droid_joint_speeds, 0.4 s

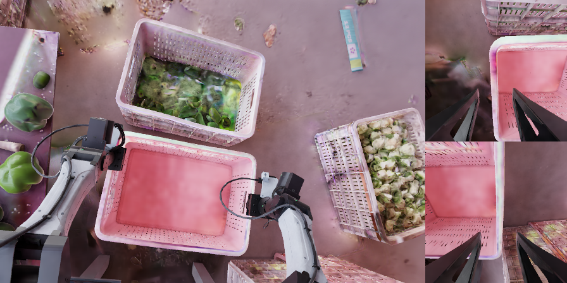R joints -20 110 62 -43 1 -18, 294 -300 -9, -2 0 -100, -2 -100 0, 57. L joints 0 115 69 -33 1 1, 389 190 -6, 18 -1 -98, -3 -100 1, 57. Camera 302 32 850, 21 -17 -96, 13 -97 20

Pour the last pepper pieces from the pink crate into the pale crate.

[0.01, -0.04, 0.05, -0.10, -0.01, 0.01, 0.41, -0.02, -0.03, 0.07, -0.10, 0.00, -0.02, 0.41]
